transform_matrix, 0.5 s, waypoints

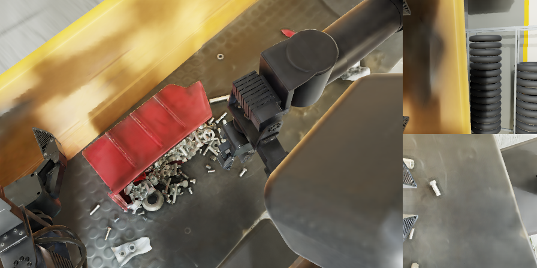R 256 -97 50, 2 8 -100, 26 96 9, 31. L 485 225 270, 95 -16 -28, -16 -99 2, 103. Camera 117 129 789, 29 -27 -92, -67 -74 0
right matrix: -0.964 0.264 0.024 0.256 0.265 0.961 0.083 -0.097 -0.001 0.086 -0.996 0.050; gripper: 0.031
left matrix: 0.275 -0.160 0.948 0.485 -0.027 -0.987 -0.159 0.225 0.961 0.018 -0.276 0.270; gripper: 0.103

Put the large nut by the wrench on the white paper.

right matrix: -0.961 0.276 0.016 0.296 0.276 0.960 0.042 -0.224 -0.004 0.045 -0.999 0.049; gripper: 0.032
